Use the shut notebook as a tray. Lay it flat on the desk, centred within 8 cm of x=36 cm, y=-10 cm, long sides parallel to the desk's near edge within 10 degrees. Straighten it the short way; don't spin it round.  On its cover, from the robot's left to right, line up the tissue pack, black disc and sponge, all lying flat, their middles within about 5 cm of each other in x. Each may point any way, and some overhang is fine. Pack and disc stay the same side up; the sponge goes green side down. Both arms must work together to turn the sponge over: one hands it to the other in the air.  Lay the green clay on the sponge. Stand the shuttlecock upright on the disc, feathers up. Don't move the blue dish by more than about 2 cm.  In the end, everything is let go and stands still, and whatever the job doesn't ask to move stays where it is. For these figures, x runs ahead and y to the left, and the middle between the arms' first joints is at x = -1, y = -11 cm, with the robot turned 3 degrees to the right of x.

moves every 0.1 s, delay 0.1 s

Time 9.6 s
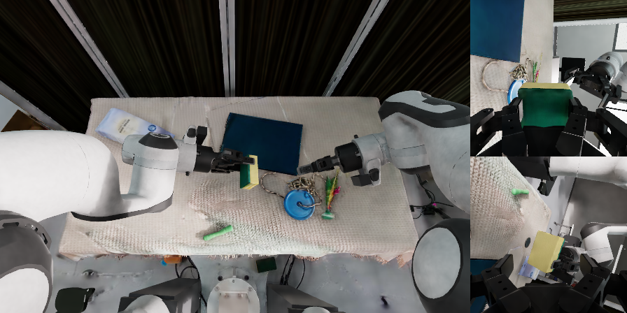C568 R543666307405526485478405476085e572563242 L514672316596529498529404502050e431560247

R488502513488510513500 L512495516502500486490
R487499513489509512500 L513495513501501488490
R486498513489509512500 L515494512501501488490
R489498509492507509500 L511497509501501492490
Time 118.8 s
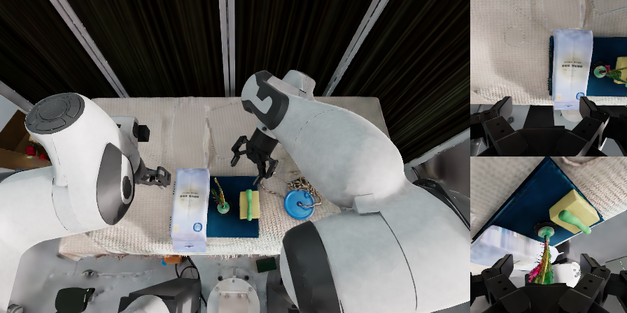C568 R508687310455569443571488430085e540571251 L446649292500600500600500499085e462561175

hold
hold
hold
hold
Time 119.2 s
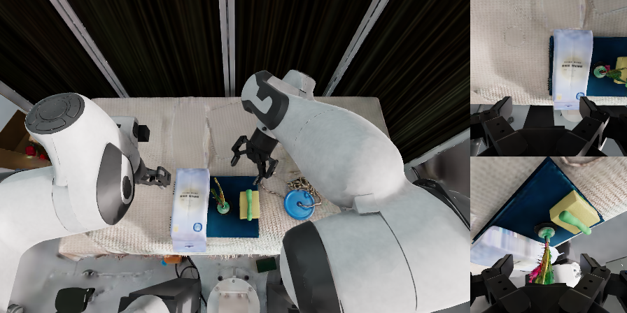C568 R508687311455569443571489430085e540571251 L446649292500600500600500499085e462561175

hold
hold
hold
hold
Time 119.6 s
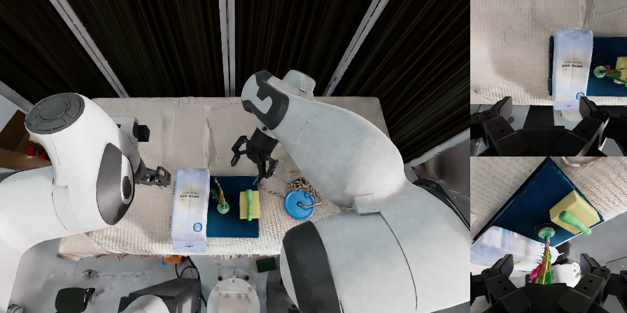C568 R508687311455569443571488430085e540571251 L446649292500600500600500499085e462561175

done
